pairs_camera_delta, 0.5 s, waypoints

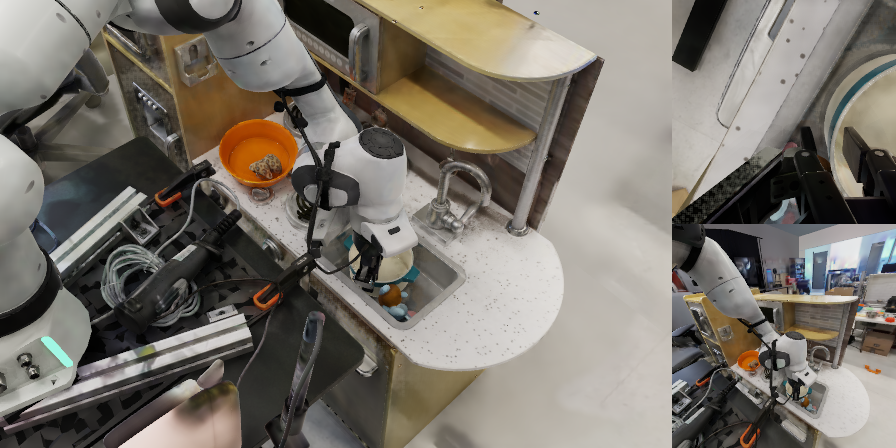R 63 105 1305, -2 66 75, 31 -71 64, 26. Camera 1136, 0 -64 -77

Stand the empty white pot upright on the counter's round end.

position x=+5 y=+8 z=+14 rotation rx=+1.7 ry=+0.5 rz=-0.7 grip=-26
